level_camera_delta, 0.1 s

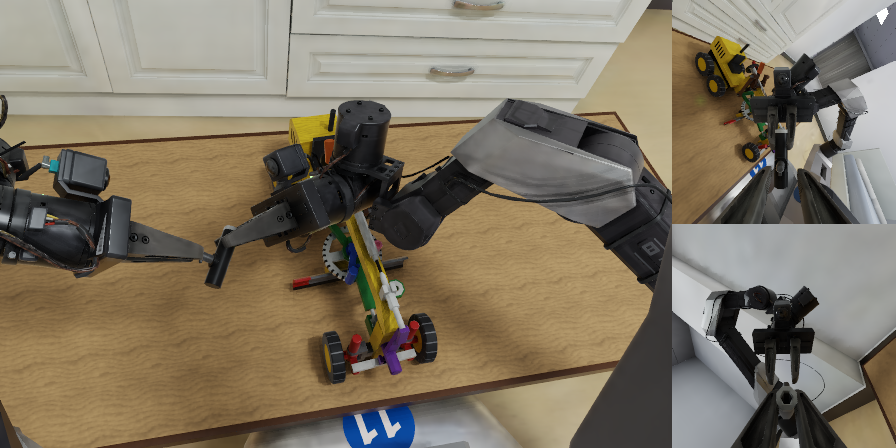R -49 449 290, -75 -22 -62, -48 82 29, 15. L -89 431 260, 87 46 17, 49 -82 -29, 25. Camera 992, 10 81 57, 99 -12 0

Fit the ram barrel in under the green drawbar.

R500500500500500500485 L494499501500499501501
